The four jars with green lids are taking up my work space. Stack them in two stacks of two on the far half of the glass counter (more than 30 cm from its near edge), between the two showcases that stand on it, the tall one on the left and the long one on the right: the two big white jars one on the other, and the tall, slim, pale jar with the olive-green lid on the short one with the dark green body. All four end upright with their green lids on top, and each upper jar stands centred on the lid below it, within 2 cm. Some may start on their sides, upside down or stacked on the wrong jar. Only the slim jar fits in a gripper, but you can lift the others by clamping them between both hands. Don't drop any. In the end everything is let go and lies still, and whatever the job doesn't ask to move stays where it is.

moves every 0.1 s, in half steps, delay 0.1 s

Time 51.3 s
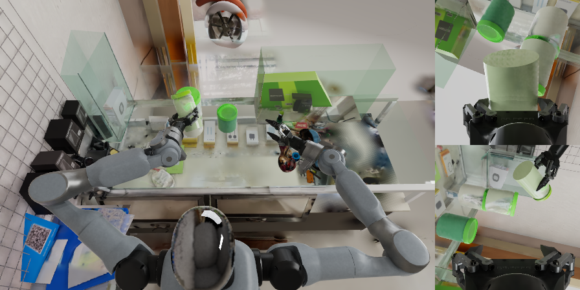C557 R548727422425510565480402492101e636711289 L468719438516534593407537502087e376683331

L550514537511502519490
L543514541513500517490
L545518547517500515490
L551524547517500517490
L543528549519498515490
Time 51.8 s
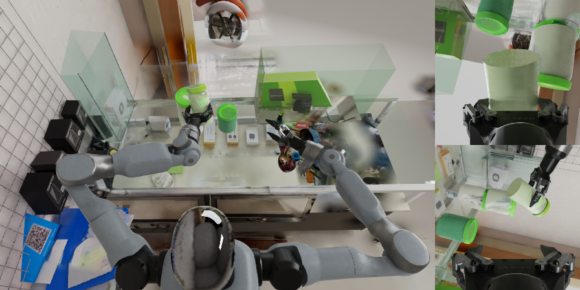C557 R548727422425510565480402492101e636711289 L481721448513522597402521508087e392679345

L543526551521498511490
L541532551519498511490
L524522535512498507490
L522522537514498505490e532550536
L531526546520498507490e543572545
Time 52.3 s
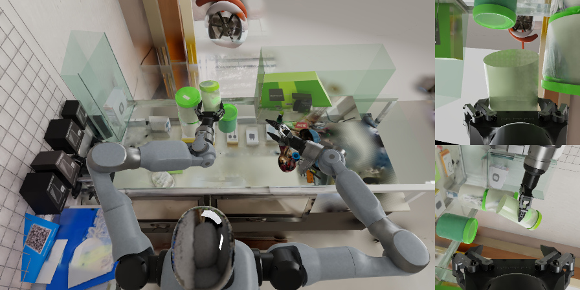C557 R548727422425510565480402492101e636711289 L492726459511506599401510511087e409682356

L541542549518498507490
L522522537512496503490
L517524539514496503490e532566526
L527530546520498503490e538590530
L531554550518496503490
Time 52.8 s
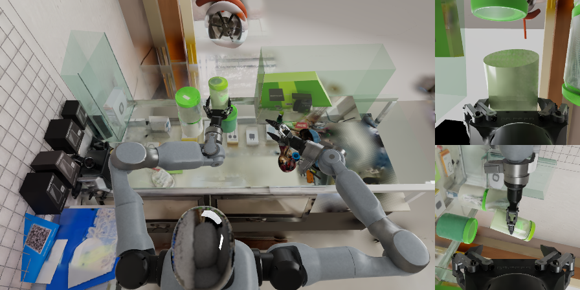C557 R548727422425510565480402492101e636711289 L501731469511489599401504511087e419698365

L516528535514496501490
L508526532512496501490e523566509
L510528531514498501490e520580507
L514542527508498499490
L510526523508498499490
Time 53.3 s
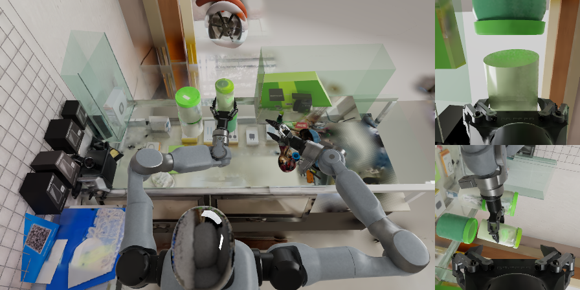C557 R548727422425510565480402492101e636711289 L507740477510477597401501511087e428716368

L509514519508498499490e516550499
L503520514e506552498
L499524510502498500490
L500516506
L504516506
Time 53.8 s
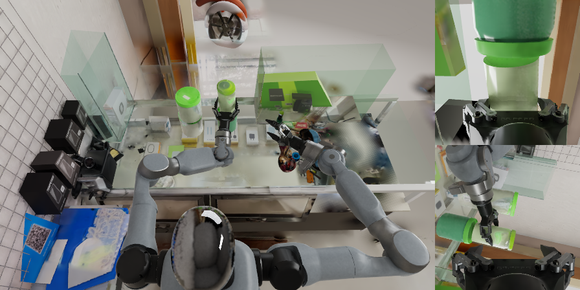C557 R548727422425510565480402492101e636711289 L509745481509472596400501510087e432726368

L504516506502500500490
L504516504e504530496
L502516502e498528496
L496516502
L498514500
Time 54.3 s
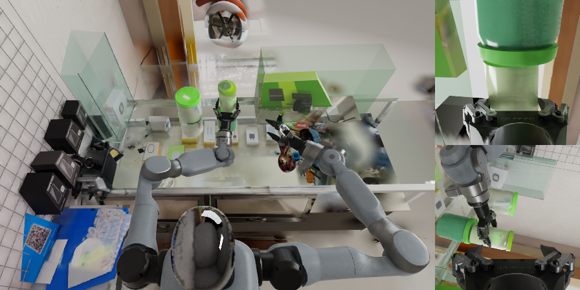C557 R548727422425510565480402492101e636711289 L510746482509470595401501510087e434731368

L498514500
L498516500
L498514500
L498514500
L498514500
L498514500
L498514500498500502516
L498514500498500502516
L498512500498500500513
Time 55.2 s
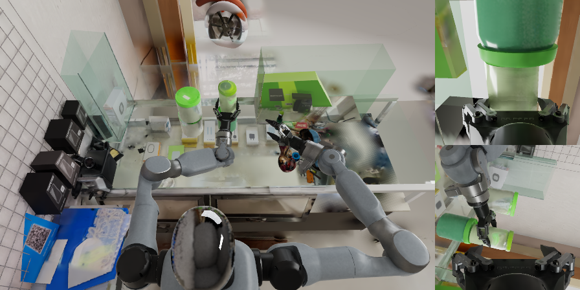C557 R548727422425510565480402492101e636711289 L510747482509471595401501510093e434731368

L500494500
L502492500
L502492500
L502494500
L501492492
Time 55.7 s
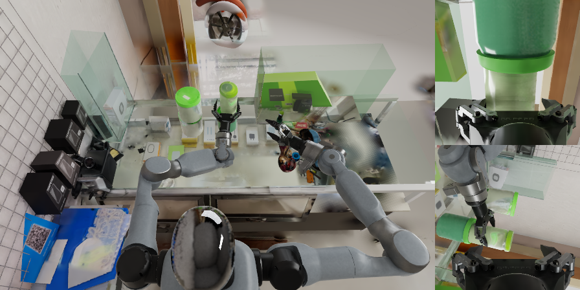C557 R548727422425510565480402492101e636711289 L510748482509471595400501510101e433731368

L501490484
L500498466494502506500
L499508450489504513500
L501508450481506517500
L505508454475508520500
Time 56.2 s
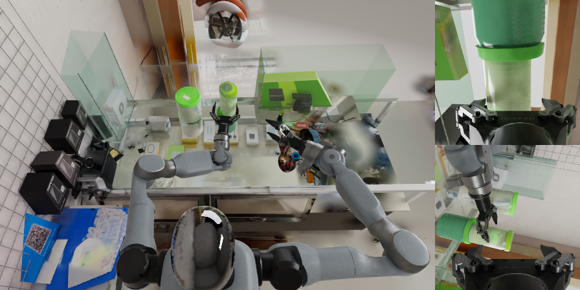C557 R548727422425510565480402492101e636711289 L508748475511477597401495510101e427726368

L506494462473508522500
L506494468471508524500
L506482474473510522500e467416490
L505482478475510522500e473418486
L500472476483510517500
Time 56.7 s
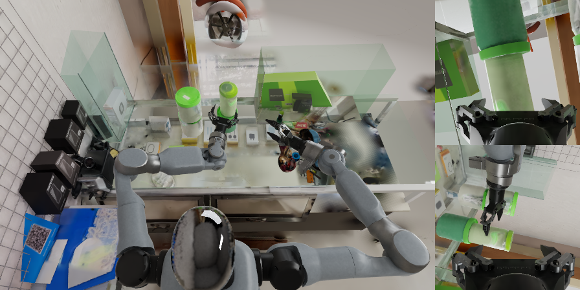C557 R548727422425510565480402492101e636711289 L507747468519505598404479520101e416710366

L498470472491508509500
L498466472506504494500
L500468472519502483500
L496468464513500487500
L491464458506498496500
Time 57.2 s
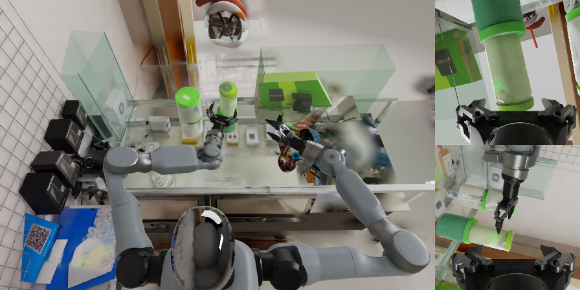C557 R548727422425510565480402492101e636711289 L506737462523502597405480523101e410702363

L493436454
L495434450500500502500
L498460468
L505486486
L500506498
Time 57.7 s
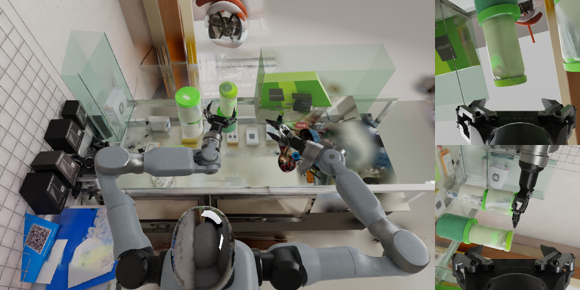C557 R548727422425510565480402492101e636711289 L505725453522500598404481521101e406697360

L498504498
L498504498
L498504500
hold
hold
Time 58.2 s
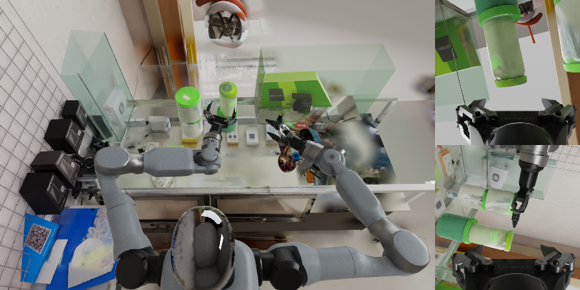C557 R548727422425510565480402492101e636711289 L505725453522500598404480521101e406697360

hold
hold
hold
hold
hold
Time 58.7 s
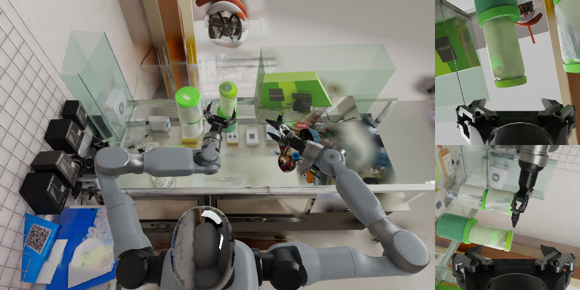C557 R548727422425510565480402492101e636711289 L505725453522501598404480521101e406697360

hold
hold
hold
hold
hold
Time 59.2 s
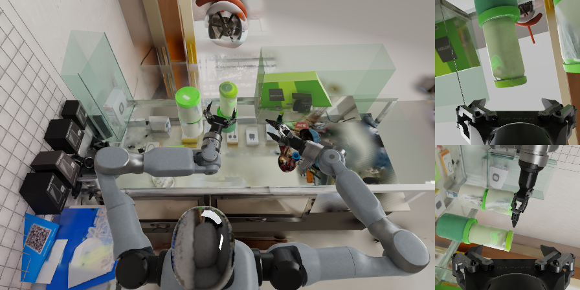C557 R548727422425510565480402492101e636711289 L505725453522501598404480521101e406697360

done
